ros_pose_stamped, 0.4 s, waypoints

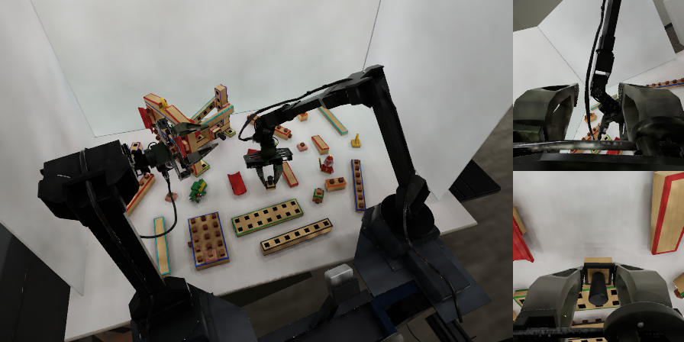R 331 -78 51, -28 3 -96, -18 -98 2, 30. L 317 100 332, 11 -99 2, -83 -11 -55, 43. Camera -220 190 828, 60 -24 -76, -38 -92 -1
right_pose: {position: {x: 0.3314, y: -0.0781, z: 0.0513}, orientation: {x: -0.986, y: 0.090, z: 0.140, w: 0.002}}
right_gripper: {position: 0.0304}
left_pose: {position: {x: 0.3165, y: 0.0995, z: 0.3317}, orientation: {x: 0.365, y: -0.598, z: 0.648, w: 0.300}}
left_gripper: {position: 0.0432}

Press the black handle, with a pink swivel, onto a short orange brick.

right_pose: {position: {x: 0.3885, y: -0.1582, z: 0.0864}, orientation: {x: -0.917, y: 0.381, z: 0.115, w: 0.035}}
right_gripper: {position: 0.0000}
left_pose: {position: {x: 0.3164, y: 0.0995, z: 0.3317}, orientation: {x: 0.365, y: -0.598, z: 0.648, w: 0.300}}
left_gripper: {position: 0.0433}
